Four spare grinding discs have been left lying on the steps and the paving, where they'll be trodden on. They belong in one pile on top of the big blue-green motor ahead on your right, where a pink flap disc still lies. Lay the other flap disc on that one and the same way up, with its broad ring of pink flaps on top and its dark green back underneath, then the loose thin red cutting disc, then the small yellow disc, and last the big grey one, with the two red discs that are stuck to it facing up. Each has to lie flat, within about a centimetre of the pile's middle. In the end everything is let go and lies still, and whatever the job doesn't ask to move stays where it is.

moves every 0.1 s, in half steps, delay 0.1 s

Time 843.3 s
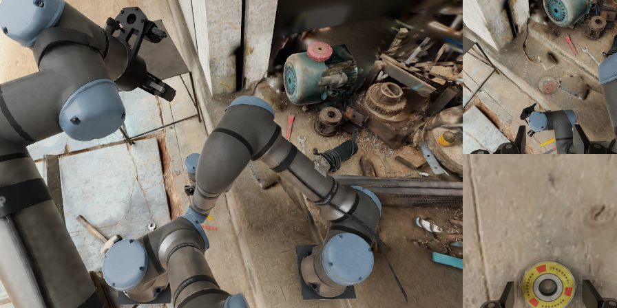C559 R467808372501600500598499520069 L464619358528587541583499445051

hold
hold
R500500500499502502476
R500500500499502502476
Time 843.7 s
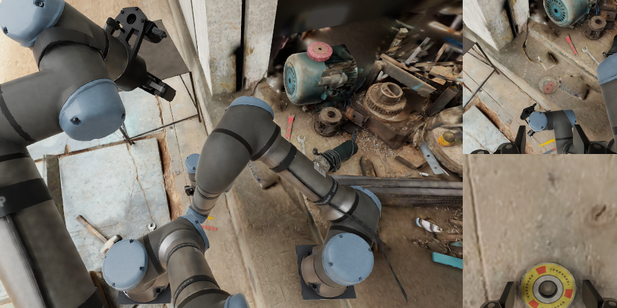C559 R467809372501600500598499520069 L464619358528587541583499445051

R500500500500500500476
hold
R502500501500500500483
R504500500500500500490
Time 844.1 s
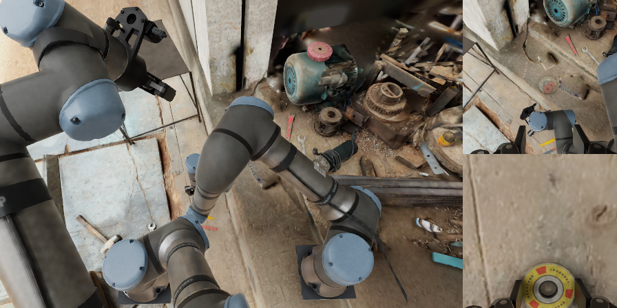C559 R467809372500600500598500520055 L464619358528587541583499445051

R504500500500500500490
R503500499500500500490
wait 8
R502486501
R502472501
R505440509
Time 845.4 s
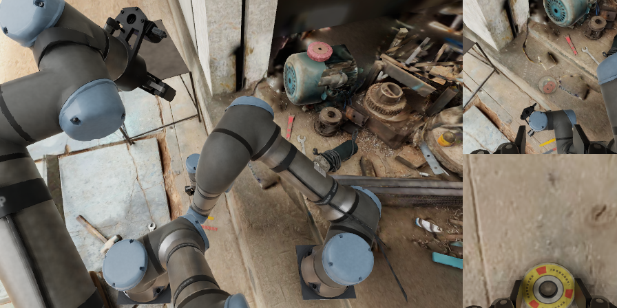C559 R467809372500600500598500520055 L464619358528587541583499445051

R506410517
R515374538500504500490
R521348556
R529326572500506500490
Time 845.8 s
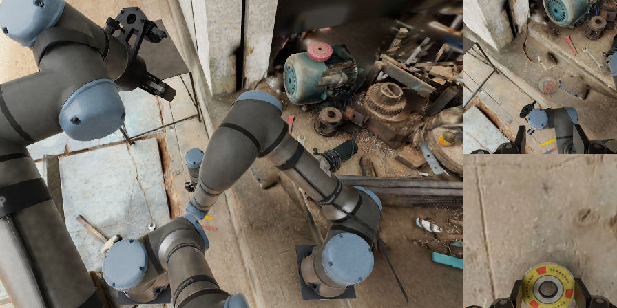C559 R468799374501600500598499519055 L464619358528587541583499445051

R535312583500508500490
R549308591500508500490
R560310598500508500490
R576318606502508501490
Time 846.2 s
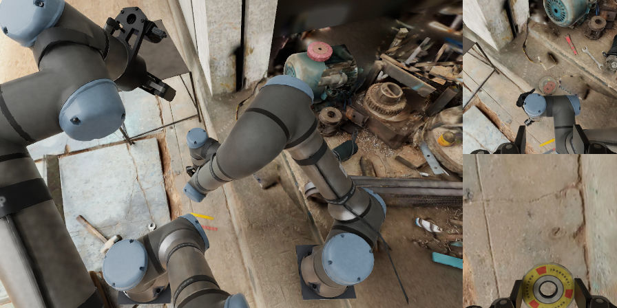C559 R473778383501600500599499516055 L464619358528587541583499445051

R591328610501508503490
R607338614501508503490
R618346619499508502490
R624352619500508500490
